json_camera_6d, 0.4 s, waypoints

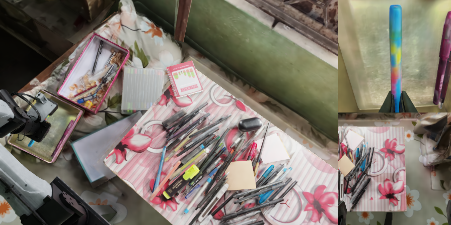R 346 243 291, 28 -4 96, 78 59 -21, 98. L -437 50 878, -13 11 98, 86 50 6, 8. Camera 774, 0 -34 -94
{"right": {"position": [0.346, 0.243, 0.291], "rotation": [0.555, -0.810, -0.192, 0.784, 0.586, -0.207], "gripper": 0.098}, "left": {"position": [-0.437, 0.050, 0.878], "rotation": [0.484, -0.860, 0.162, 0.865, 0.499, 0.059], "gripper": 0.008}}

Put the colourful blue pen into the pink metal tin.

{"right": {"position": [0.346, 0.243, 0.291], "rotation": [0.554, -0.810, -0.192, 0.784, 0.586, -0.206], "gripper": 0.098}, "left": {"position": [-0.439, 0.049, 0.906], "rotation": [0.491, -0.859, 0.145, 0.865, 0.500, 0.037], "gripper": 0.005}}
